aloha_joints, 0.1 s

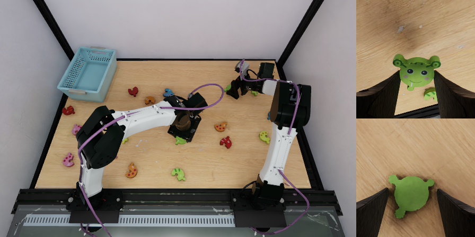R joints -9 135 90 -3 -48 -40, 547 -283 19, 56 66 -50, 76 -65 0, 74. L joints -54 115 87 -47 -5 -27, 244 -23 71, 24 -14 -96, -43 -90 2, 49. Camera -119 -3 849, 50 0 -86, 0 -100 0
[-0.936, 1.999, 1.511, -0.814, -0.096, -0.477, 0.55, -0.157, 2.363, 1.564, -0.058, -0.831, -0.704, 0.83]

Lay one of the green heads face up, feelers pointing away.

[-0.824, 1.955, 1.568, -0.874, -0.116, -0.530, 0.41, -0.157, 2.363, 1.564, -0.058, -0.831, -0.704, 0.82]
